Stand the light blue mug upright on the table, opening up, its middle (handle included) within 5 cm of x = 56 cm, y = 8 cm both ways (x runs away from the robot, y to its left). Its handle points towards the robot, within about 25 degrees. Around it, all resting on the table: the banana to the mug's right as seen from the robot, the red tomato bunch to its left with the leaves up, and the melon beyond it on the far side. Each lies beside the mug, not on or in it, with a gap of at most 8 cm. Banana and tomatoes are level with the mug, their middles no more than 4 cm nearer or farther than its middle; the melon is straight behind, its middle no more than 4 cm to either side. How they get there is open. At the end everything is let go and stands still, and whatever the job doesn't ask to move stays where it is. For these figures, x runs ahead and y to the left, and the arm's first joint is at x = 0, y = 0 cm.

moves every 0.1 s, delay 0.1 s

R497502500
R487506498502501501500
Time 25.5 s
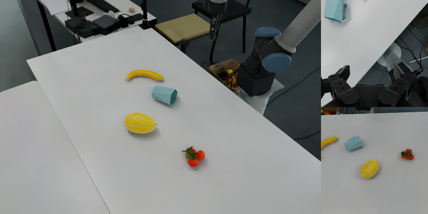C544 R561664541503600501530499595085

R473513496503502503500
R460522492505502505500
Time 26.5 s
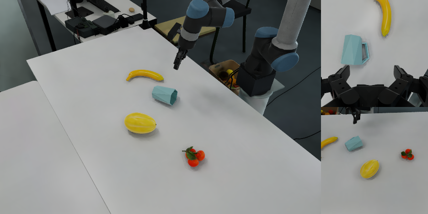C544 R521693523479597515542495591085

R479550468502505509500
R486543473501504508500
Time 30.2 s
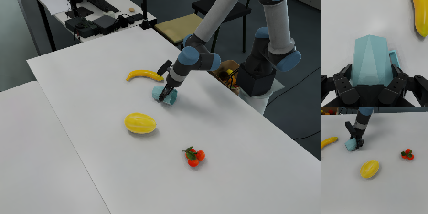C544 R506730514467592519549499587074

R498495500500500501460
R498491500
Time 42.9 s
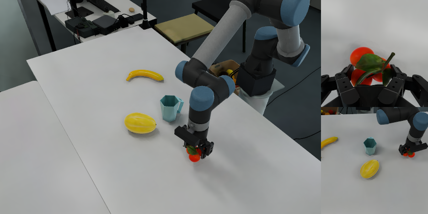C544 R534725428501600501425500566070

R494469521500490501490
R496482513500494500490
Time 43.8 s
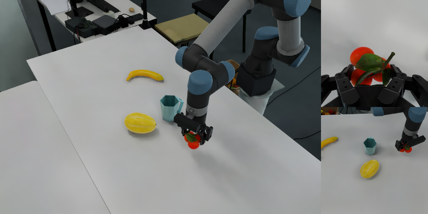C544 R533716434500600501418500557070

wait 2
R495508514500498500490
R487528548500493500490
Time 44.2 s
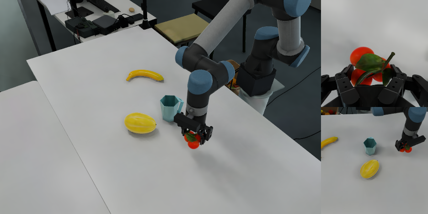C544 R533716435500600500418500557070

R484544579500488500490
R490541575500488500490
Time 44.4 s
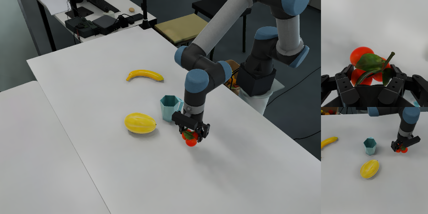C544 R530722444500600500415500553070

R496521540500493500490
R500506511
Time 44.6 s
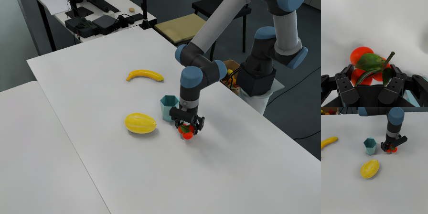C544 R528728457500600500412500547070

R500500500
hold
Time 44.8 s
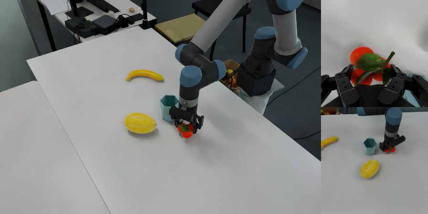C544 R528729458500600500411500546070

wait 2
R500506500
R500511500
R501512500
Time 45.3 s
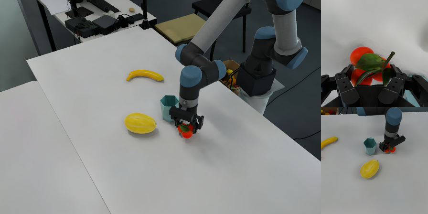C544 R528730458500600500411500546070

R501510501
R501507501500500500515
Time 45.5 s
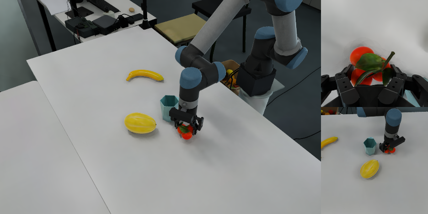C544 R528731458500600500411500546070

R501506501500500500515
R502504501500500499515
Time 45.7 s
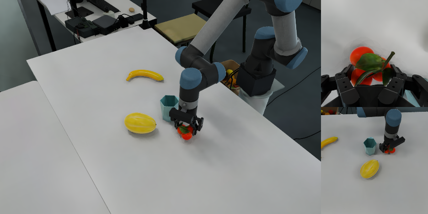C544 R528732458499600500411500546073

R502503501500500499509
R501498501
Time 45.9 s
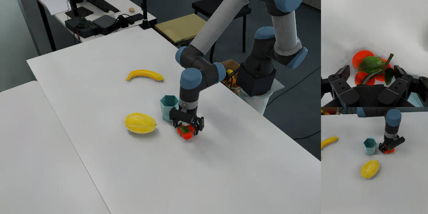C544 R528732458500600500411500546085

R500493500
R500479500
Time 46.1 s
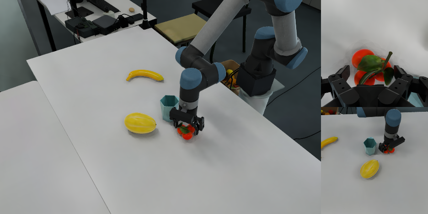C544 R528732458500600500411500546085

R500469500
R500454500
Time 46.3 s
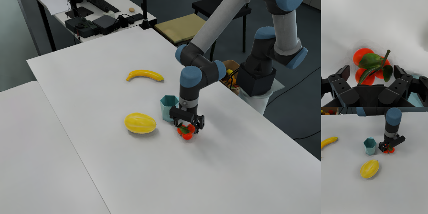C544 R528728459500600500411500546085

R499446500
R494444510500507500475
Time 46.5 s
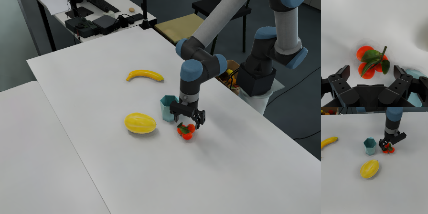C544 R528720459500600500411500546085

R489449521500513500475
R485453532500519500478
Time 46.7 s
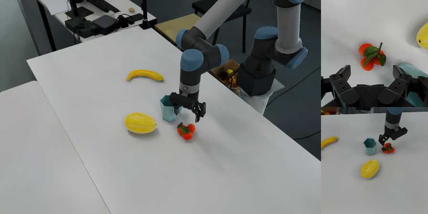C544 R527710461501600500413500550075

R484454534500519501493
R485459531500518501500
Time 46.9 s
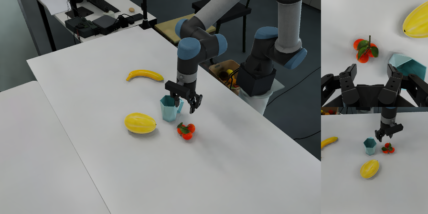C544 R525702466501600500420500560060

R487465527500515500500
R492479516500509500500
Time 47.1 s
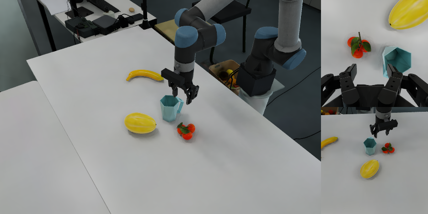C544 R522695472500600500427500568060

R496490507500504500500
R499498500
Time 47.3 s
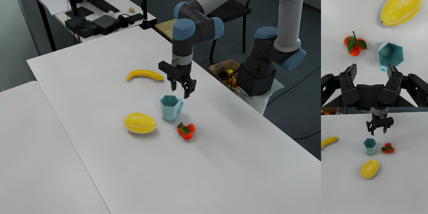C544 R521692475500600500431500572060

hold
hold
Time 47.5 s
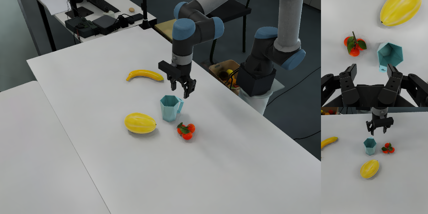C544 R521692475500600500431500572060

hold
R492502507500503500500
R472512529500512500500
R446527562500524500500
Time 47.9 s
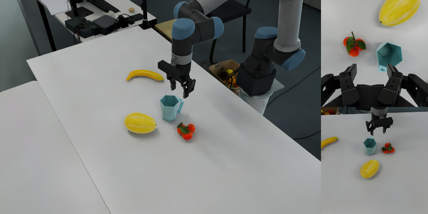C544 R519692477500600500433500574060

R428541596500536500500
R423549623500543500500
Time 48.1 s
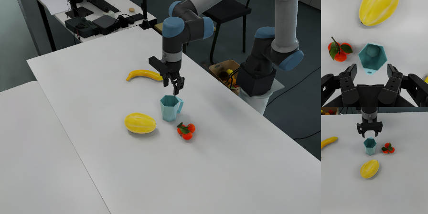C544 R508697489500600500446500584060

R452534586500529500500
R460536593500530499500
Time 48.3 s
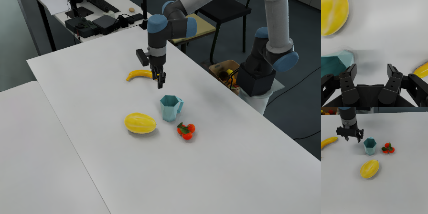C544 R495705510499600500469500595060

R466540605500533499500
R471535593500529499500
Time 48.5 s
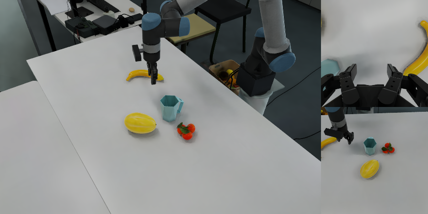C544 R488710525500600500485500599060

R483530582500525500500
R489527572500522499500
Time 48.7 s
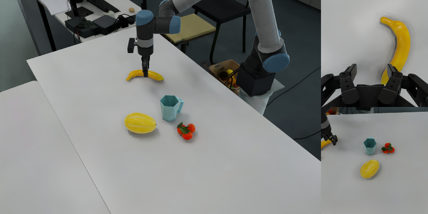C544 R483716542500600500505500600060

R491527574500522499500
R498514533500510499500
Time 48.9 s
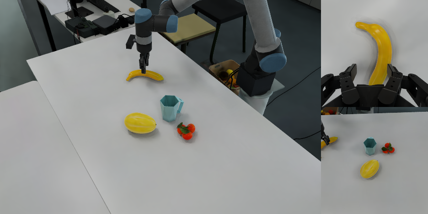C544 R480721557500600500520500598060

R501506508
R501504500
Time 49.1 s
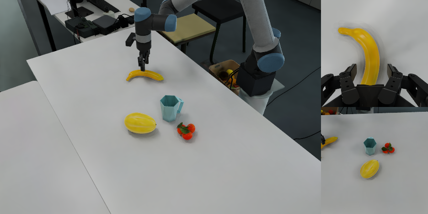C544 R480722562500600500525500597060

R501504500
R501503500
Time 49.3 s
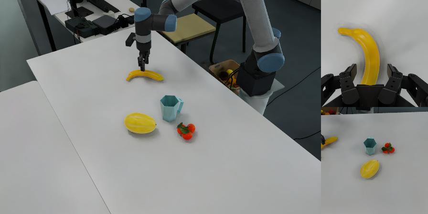C544 R480722562500600500525500597060

R501502500
hold
